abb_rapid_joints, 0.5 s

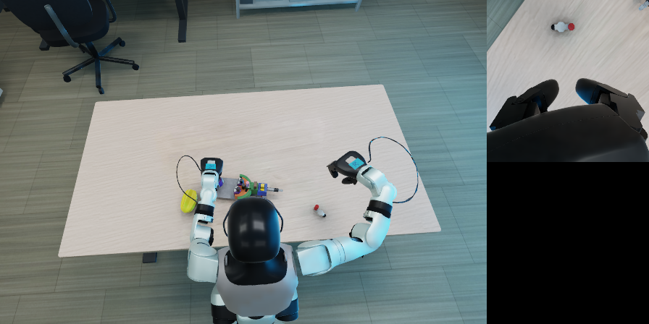R joints -32 -73 -10 34 -21 -59 35, 280 -308 222, -1 1 -100, 70 72 0, 20, tips -11 68 125, -10 95 123, -47 42 56. L joints -46 15 -7 20 80 9 -32, 378 131 80, -2 -4 -100, 96 -29 0, 10, tips 9 72 124, 9 90 127, 46 40 54. Camera -112 27 1105, 47 -1 -88, -5 -100 -2
T_ROB_R: MoveAbsJ [-31.8,-73.4,-10.4,33.7,-21.3,-59.1,34.5], vmax, fine, tool0;
T_ROB_R: g_MoveTo 20.0;
T_ROB_R: Set_thumb [-10.6,68.3,125.2];
T_ROB_R: Set_index [-9.6,95.2,123.1];
T_ROB_R: Set_middle [-46.9,42.4,55.7];
T_ROB_L: MoveAbsJ [-45.8,15.3,-6.9,20.0,80.1,8.6,-31.6], vmax, fine, tool0;
T_ROB_L: g_MoveTo 10.4;
T_ROB_L: Set_thumb [8.8,71.7,123.9];
T_ROB_L: Set_index [9.3,89.8,127.2];
T_ROB_L: Set_middle [45.8,39.6,54.2];

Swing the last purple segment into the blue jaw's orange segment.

T_ROB_R: g_MoveTo 26.5;
T_ROB_R: Set_thumb [-10.5,69.1,125.0];
T_ROB_R: Set_middle [-46.9,42.4,55.5];
T_ROB_L: MoveAbsJ [-45.7,15.3,-6.9,20.0,80.0,8.4,-31.9], vmax, fine, tool0;
T_ROB_L: g_MoveTo 25.6;
T_ROB_L: Set_thumb [9.7,67.0,125.2];
T_ROB_L: Set_index [10.1,92.6,128.2];
